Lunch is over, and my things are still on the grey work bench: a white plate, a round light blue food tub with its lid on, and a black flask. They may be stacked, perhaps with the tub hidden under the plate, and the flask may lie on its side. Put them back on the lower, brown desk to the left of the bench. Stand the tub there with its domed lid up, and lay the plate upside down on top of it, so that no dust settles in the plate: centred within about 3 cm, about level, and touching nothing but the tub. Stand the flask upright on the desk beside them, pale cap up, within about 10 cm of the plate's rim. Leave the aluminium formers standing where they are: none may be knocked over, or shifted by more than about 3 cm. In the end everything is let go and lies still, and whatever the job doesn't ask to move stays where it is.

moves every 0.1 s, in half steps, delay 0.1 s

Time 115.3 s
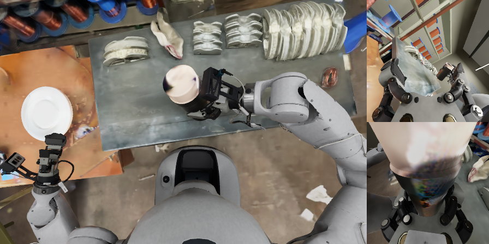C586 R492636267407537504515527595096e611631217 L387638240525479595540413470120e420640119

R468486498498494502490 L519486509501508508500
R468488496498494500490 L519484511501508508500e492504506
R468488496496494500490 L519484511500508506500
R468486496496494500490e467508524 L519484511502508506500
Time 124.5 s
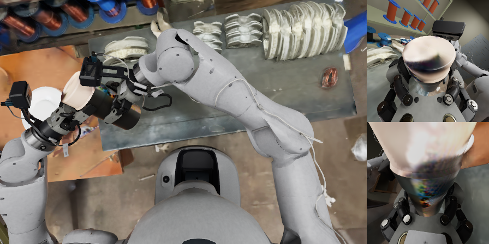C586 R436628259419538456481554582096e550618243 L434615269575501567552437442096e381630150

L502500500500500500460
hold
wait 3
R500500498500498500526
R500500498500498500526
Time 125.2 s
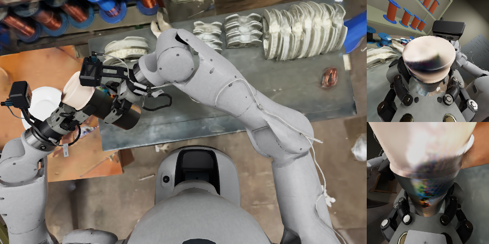C586 R436628259419538456481554582098e550618243 L434615269575501567552437442096e381630150

R500502498500500500521
R502510502500500498505 L500494500
R504510504 L500494500
R502508504 L500496500
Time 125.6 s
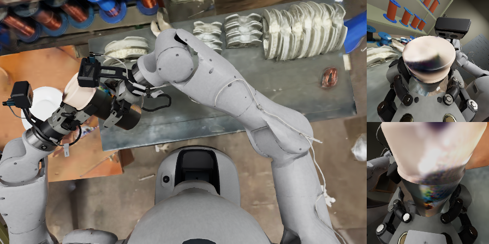C586 R435627259419537455480554582120e550618242 L434616269575502566552437443096e381630150

hold
R510498505
R521492509
R525488514
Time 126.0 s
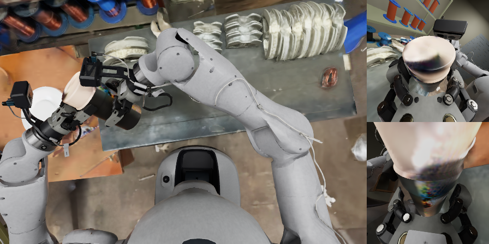C586 R437627259419538455480554582120e550618243 L434615269575501567552437443096e381630150

R517490511
R517490511 L496500500
R521488511 L494500502500498502490
R525484516e522482507 L490502505
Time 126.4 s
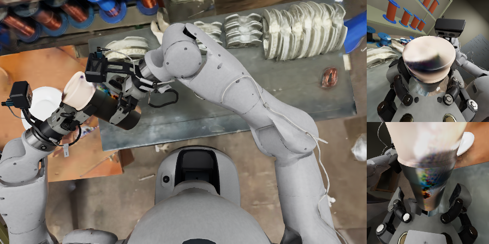C586 R440626261419538455480554582120e553618243 L434615269575501566552437442096e381630150

R527486516e524480506 L490504505500498504490
R527490518 L490506505
R519492511 L492504502
R516492507 L484506507502496506490
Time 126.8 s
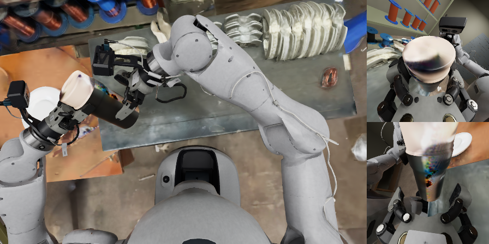C586 R445624264419538455480554582120e556615244 L432615269574502567554438442096e380630150

R518490507 L475506512502494508490
R523488511 L469506514502492508490
R523488511e524480504 L469508512504492508490
R518490507e522478505 L477506509502496506490
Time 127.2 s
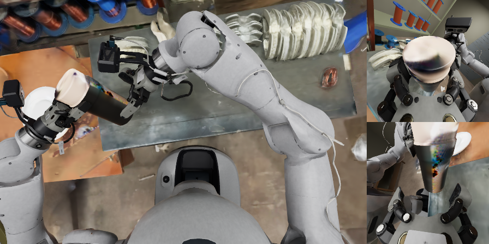C586 R449622265419537455480554581120e559615244 L428616271571504570559443443096e380630150

R514498507 L477506511502494506490
R510498503 L473506512502494508490
R510496501 L469506512504494508490
R510496501 L469506514504492508490
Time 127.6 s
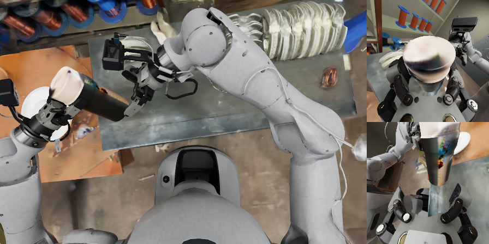C586 R451622265419538455480554582120e562612245 L423617273569506572563447444096e380630150

R510496501 L471506514502492508490
R510496501e516484501 L469506512502492508490
R510496501e516482501 L469506514504492508490
R510500503 L479504509502496506490
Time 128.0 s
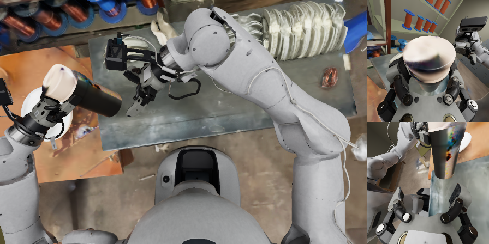C586 R453621265419537455480554581120e564611245 L418618276565507576569453446096e380630151

R508498501 L479506509502496506490
R508496501 L473506512502494508490
R508496501 L469506514502492508490
R508496501 L469506512504492508490
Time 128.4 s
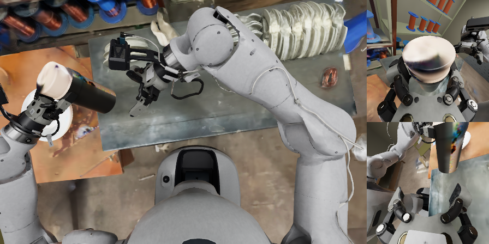C586 R454621265419538455480554582120e566610245 L413619278562509578573457447096e380630151

R510496501 L469506512504494508490
R510496501e514486501 L469506514502492508490
R510496501e514484501 L469506514502492508490
R508500501 L479504509502496506490
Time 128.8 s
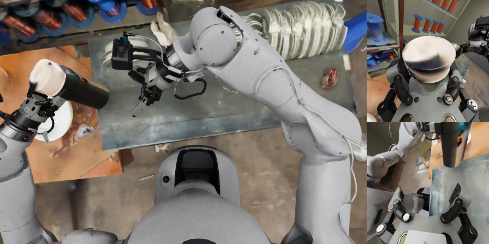C586 R456620265419537455480554582120e567609245 L408620280558510581578463449096e380630152

R506498502 L479506509502494506490
R508496501 L475506512502494508490
R510496501 L469508512502494506490
R510496501 L469508514502492508490
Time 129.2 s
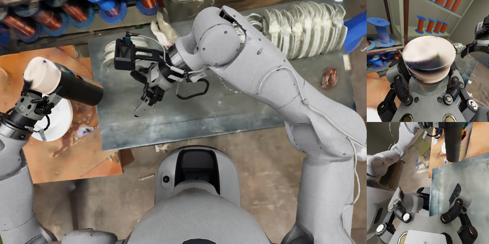C586 R457621265419538455480554582120e569609245 L403620282554511583581468451096e379630153

R510496499 L471510514502492508490
R510496499 L471508514502494508490
R510496501e512486499 L471508512502494508490
R506496502e510484499 L481506509502494506490
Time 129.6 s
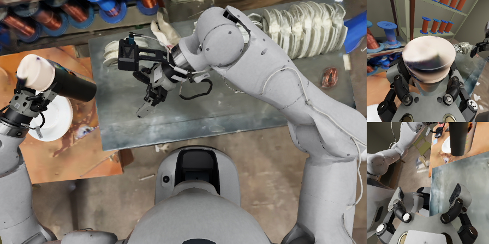C586 R459620265419538455480554582120e571608245 L398621284550512586585474454096e379630154

R506500504 L481506509502494506490
R508498501 L473508512502494506490
R510496501 L469510512502494506490
R510496501 L471510512502492508490
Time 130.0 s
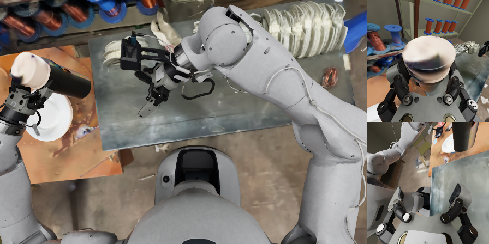C586 R461620265419538455480554582120e572607244 L392622287546512588588480457096e379630155

R510496499 L471508514504492508490
R510496499 L469508514504494508490
R510496501 L469510512502494508490
R506496502 L481506509500494506490
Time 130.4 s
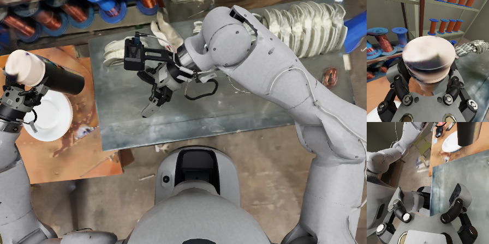C586 R462620265419538455480554582120e574607244 L387623289542511590591486460096e379630156

R506496502 L483508509500494504490
R508494499e512486499 L477510511502494506490
R510494501e514486499 L471514514502494508490
R512498501 L473514514502494508490
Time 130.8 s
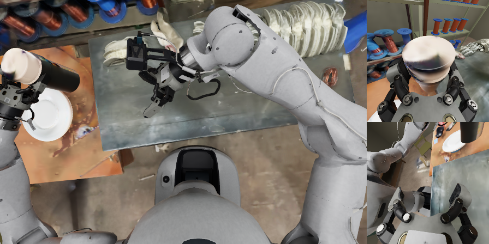C586 R464619265419538455480554582120e575606244 L383625291537511592593492464096e379631157

R512498501 L473514512502494508490
R510496501 L473514512502494506490
R508496501 L475514512502494506490
R508496499 L481518511502496506490
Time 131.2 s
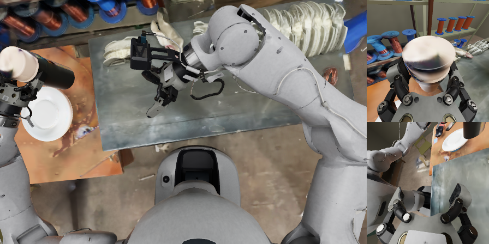C586 R466619265419538455480554582120e577605244 L378627293533511594594497467096e378631159

R510496499 L483524511
R510496501 L483526511500496504490
R510496501 L481526511500494504490
R510496499 L483526511502496504490
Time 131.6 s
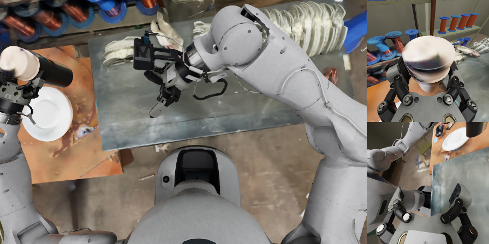C586 R467619265419538455480554582120e578605243 L375631295532511594595500468096e378631160

R510496499 L481528511
R510494501e512486497 L483528511500496502490
R510494501e512484497 L485528511e507514512
R510498501 L487528509500496502490
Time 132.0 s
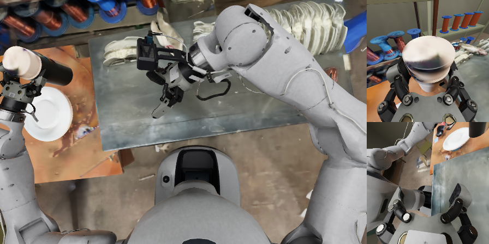C586 R469619264419538455480554582120e580604243 L372635297530510595595503470096e379633162

R508498501 L487530509
R508496501 L489530511500498502490
R508496499 L489530509
R510496499 L491530509500498502490
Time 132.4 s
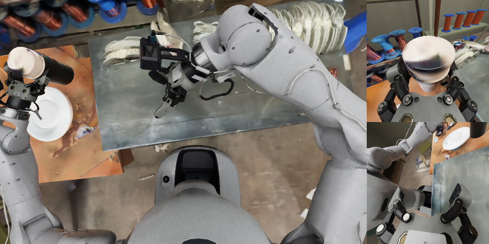C586 R470619264419538455480554582120e581603243 L370641299528510595596504471096e380635164

R510496501 L489530509
R508496501 L489530509500498502490
R508496499 L491530509
R510496499 L492532506
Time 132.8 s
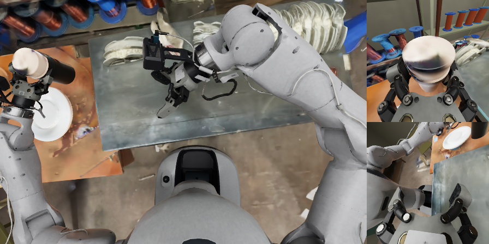C586 R472619264419538455480554582120e583603242 L368646301527510596596506472096e380636166

R510496501 L492532504500498502490
R508494501 L492532506
R508494499e510486497 L492532506
R510494499e510486497 L492532506
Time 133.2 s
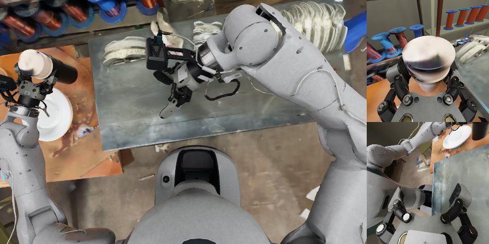C586 R473618264419538455480554582120e584603242 L367652302527509596596507473096e381638168

R510498501 L492532506500496502490
R508498501 L494528504
R508498499 L496528502
R508498499 L496528502
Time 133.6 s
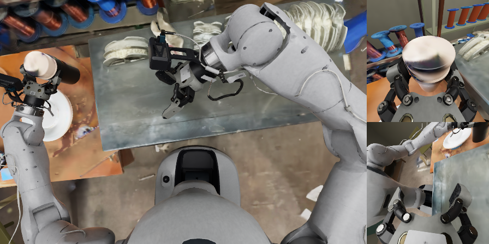C586 R475618264419538455480554582120e585602241 L366657303525509596596508474096e382640170

R508498501 L496530502
R508496501 L498528502
R506496500 L498524502
R506496500 L498522502
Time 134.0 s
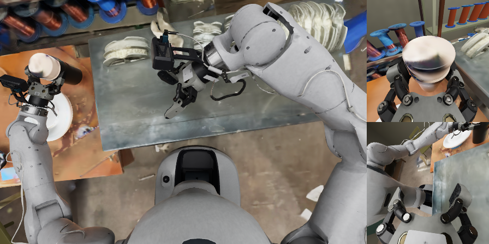C586 R476618264419538455480554582120e586602241 L366663303525509596596507474096e383641171

R506496500 L498520500
R506496502 L498518500
R504496502 L498518502
R504496502 L498516502
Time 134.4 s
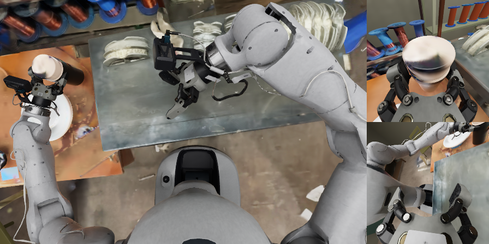C586 R477618264419538455480554582120e587601241 L365666303525509596596507474096e384642172

R504496500e506488498 L500514500e496494502
R504496500e506486498 L500514500e494494502
R504498502 L496514500
R504498502 L496516500
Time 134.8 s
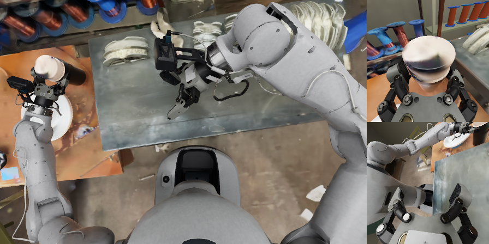C586 R478617264419538455480554582120e588600240 L366668303526509596596507474096e383641173

L498508500
R506498502 L498510500
R508496499 L498510500
R510496499 L500512500
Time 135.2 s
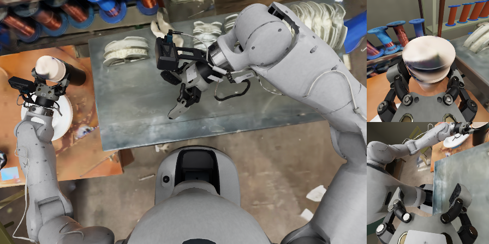C586 R478617264419538455480554582120e588600240 L365669303525509596596507474096e384642174

R512496499 L500512500
R512496501 L500512500
R512496501 L500512500
R508496499 L500508500
